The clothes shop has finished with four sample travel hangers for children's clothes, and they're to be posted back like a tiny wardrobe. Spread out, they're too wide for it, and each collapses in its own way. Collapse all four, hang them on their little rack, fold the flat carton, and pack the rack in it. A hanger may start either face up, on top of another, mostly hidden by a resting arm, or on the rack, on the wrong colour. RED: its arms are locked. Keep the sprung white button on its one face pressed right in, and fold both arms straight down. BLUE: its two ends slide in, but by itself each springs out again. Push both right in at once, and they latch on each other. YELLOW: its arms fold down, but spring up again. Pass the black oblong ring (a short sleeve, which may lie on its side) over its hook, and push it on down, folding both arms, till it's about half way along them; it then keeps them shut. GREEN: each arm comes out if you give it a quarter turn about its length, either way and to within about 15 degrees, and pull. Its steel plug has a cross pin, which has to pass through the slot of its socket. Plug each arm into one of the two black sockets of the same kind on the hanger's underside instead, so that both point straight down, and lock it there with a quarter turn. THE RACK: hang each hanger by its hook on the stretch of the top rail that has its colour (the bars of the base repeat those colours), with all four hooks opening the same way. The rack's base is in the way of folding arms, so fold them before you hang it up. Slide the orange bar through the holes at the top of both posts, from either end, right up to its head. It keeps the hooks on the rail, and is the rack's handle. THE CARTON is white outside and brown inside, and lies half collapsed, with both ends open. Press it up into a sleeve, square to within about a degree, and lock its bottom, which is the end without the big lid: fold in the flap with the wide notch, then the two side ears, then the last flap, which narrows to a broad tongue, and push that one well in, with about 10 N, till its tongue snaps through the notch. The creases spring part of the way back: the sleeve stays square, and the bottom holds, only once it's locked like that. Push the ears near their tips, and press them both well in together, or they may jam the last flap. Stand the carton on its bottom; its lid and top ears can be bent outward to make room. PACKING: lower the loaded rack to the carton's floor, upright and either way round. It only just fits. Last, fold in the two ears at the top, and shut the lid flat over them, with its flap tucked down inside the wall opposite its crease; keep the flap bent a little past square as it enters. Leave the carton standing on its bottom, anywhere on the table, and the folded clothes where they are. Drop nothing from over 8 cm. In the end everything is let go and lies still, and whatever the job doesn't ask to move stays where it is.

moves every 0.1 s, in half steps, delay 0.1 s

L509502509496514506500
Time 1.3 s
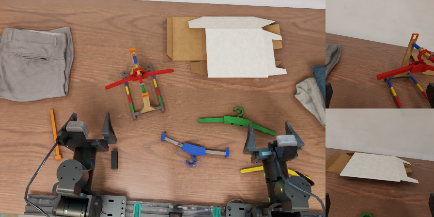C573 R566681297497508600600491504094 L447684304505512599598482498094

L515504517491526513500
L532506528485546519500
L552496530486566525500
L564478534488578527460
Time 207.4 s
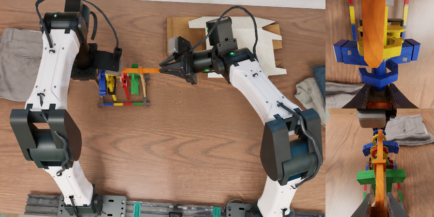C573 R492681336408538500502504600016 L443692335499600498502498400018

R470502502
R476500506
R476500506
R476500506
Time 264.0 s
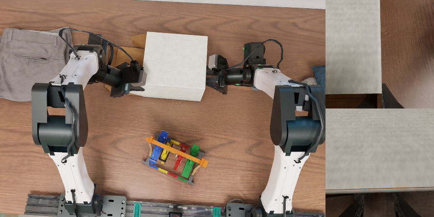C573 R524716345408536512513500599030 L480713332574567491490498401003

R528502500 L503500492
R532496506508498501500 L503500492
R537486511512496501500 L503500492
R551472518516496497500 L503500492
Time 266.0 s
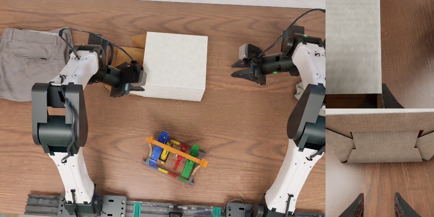C573 R551708346420559509512501599030 L480713332574567491490498401003

R498488502 L503500492
R500490502 L503500492
R500492502 L503500492
R500494500 L503500492
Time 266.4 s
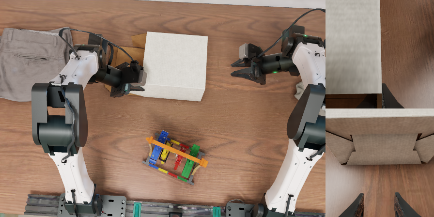C573 R551707347419558509512500599030 L480713332574567491490498401003

R500494500 L503500492
R500494500 L503500492
R500494500 L503500492
R500496500 L503500492
L503500492
L503500492
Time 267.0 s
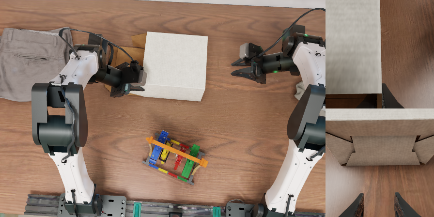C573 R551706347419558510512499599030 L480713332574567491490498401003

L503500492
L503500492
R500502500498502500470 L502500496
R500502500498502500470 L500500500500500500497
R500502498498500500491 L498468498502502506497
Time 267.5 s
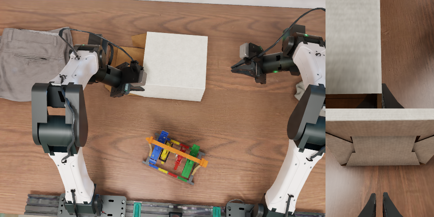C573 R551706347419558510512499599004 L480713332574567491490498401003

L494436496505502512497
L488414497512506523497
L480398499520508533497
L474396504527510538497
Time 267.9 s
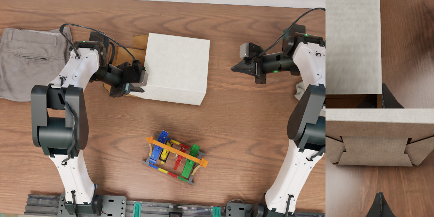C573 R551706347419558510512499599000 L480709330569571487486495401003

L470400506529510538497
L470402508531508538497
L470402506533508538497
R469460490 L470400504533510536497
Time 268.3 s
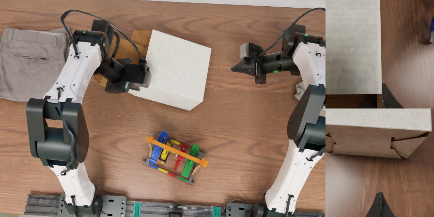C573 R551706347419558510512499599000 L477700328550585487479498402003

R440416478 L468400504533510536497
R418380470498504500500 L468404504533510536497
R397366465 L470406504533510536497
R395374461492504501500 L470408502533510536497
